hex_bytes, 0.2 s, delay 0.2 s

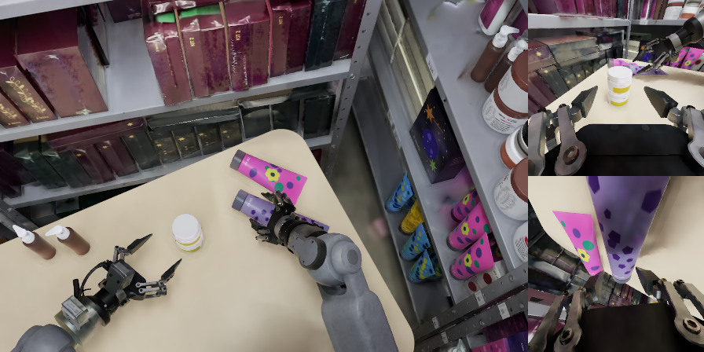R -13 1134 411, -46 67 58, -40 43 -81, 63. L -208 1081 301, 61 29 74, 77 0 -64, 84. Camera 1181, 0 92 40, 100 0 0

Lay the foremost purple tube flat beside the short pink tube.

7D57B36F180080080045C8008008008008008000B4
